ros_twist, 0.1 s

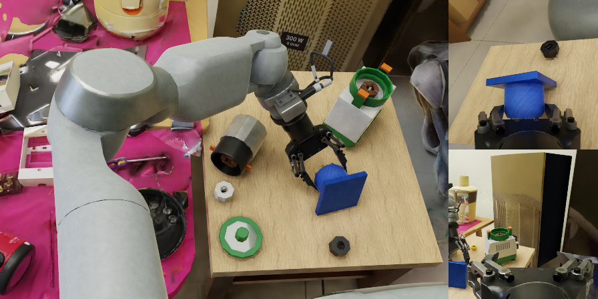R 304 -467 261, 90 35 -27, 37 -93 2, 97. L 426 -161 35, -42 -58 -70, -35 81 -47, 65. Camera 3 205 869, 50 -16 -85, -9 -99 14

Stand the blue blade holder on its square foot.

right_twist: {linear: {x: 0.000, y: 0.000, z: 0.000}, angular: {x: 0.00, y: 0.00, z: 0.00}}
right_gripper: {position: 0.097}
left_twist: {linear: {x: 0.010, y: -0.004, z: 0.113}, angular: {x: -0.10, y: -0.32, z: 0.02}}
left_gripper: {position: 0.024}
